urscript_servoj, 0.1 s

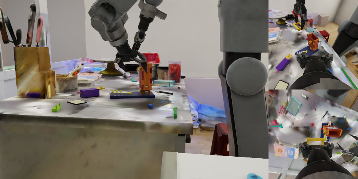R joints -115 -64 64 114 -23 19 -31, 474 -133 189, 32 9 -94, -29 96 0, 93. L joints 150 47 -81 -83 -57 -10 57, 428 69 125, -25 -66 -71, -94 35 1, 99. Camera 256 1110 236, 17 -97 -18, -99 -17 0
servoj([-2.0019, -1.1098, 1.1136, 1.9961, -0.4035, 0.3297, -0.5398]) # right
rq_move(21) # right
servoj([2.6150, 0.8141, -1.4140, -1.4550, -0.9939, -0.1733, 0.9898]) # left
rq_move(6) # left

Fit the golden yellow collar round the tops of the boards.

servoj([-1.9860, -1.1633, 1.1688, 2.0471, -0.3139, 0.2764, -0.5973]) # right
rq_move(123) # right
rq_move(4) # left
